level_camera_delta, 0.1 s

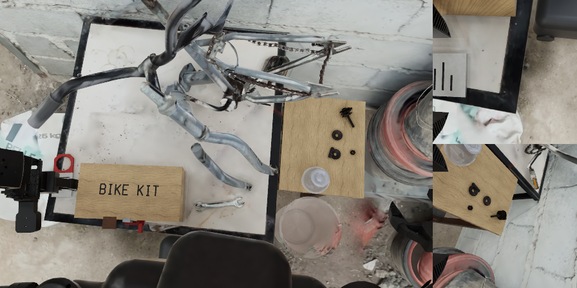R 466 880 69, -24 58 78, 95 -1 30, 94. L -452 1040 101, 0 100 0, -100 0 -2, 89. Camera 1051, 0 98 22, 100 0 0

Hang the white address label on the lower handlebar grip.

L499508498500500500495
